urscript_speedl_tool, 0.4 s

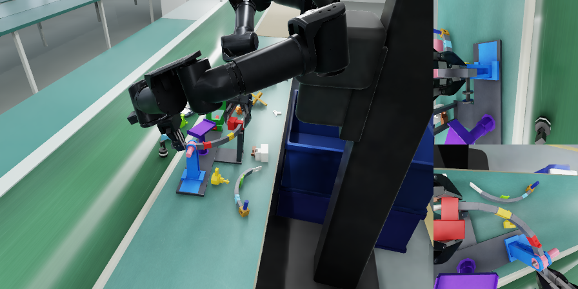R 73 625 1028, -12 88 -46, -92 7 39, 58. L -124 639 909, 33 94 -5, 16 -1 99, 12. Camera 788, 0 57 82, 100 0 0

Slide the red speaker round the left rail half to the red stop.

speedl(in_tool([0.019, 0.001, 0.013, 0.03, 0.01, -0.03]), a=5) # right
rq_move(145) # right
speedl(in_tool([0.000, 0.001, 0.000, 0.00, 0.00, 0.00]), a=5) # left
rq_move(255) # left
